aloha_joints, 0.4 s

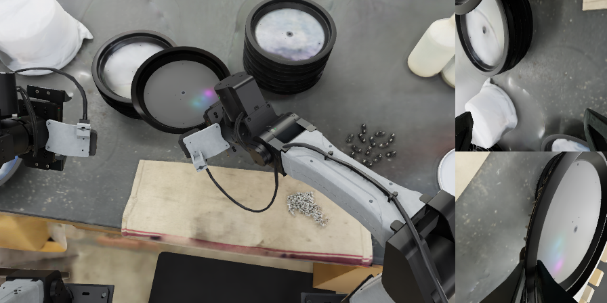R joints 41 95 72 -23 -1 -90, 348 2 166, 52 46 -72, 55 47 69, 10. L joints 1 65 59 -46 9 96, 308 282 205, 61 -13 -78, -78 9 -63, 97. Camera -33 -28 840, 42 0 -91, 4 -100 2
[0.020, 1.139, 1.028, -0.796, 0.149, 1.677, 0.99, 0.712, 1.664, 1.254, -0.397, -0.014, -1.564, 0.10]

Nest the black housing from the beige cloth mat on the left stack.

[0.020, 1.139, 1.028, -0.796, 0.149, 1.677, 1.00, 0.736, 1.898, 1.532, -0.462, 0.006, -1.527, 0.00]
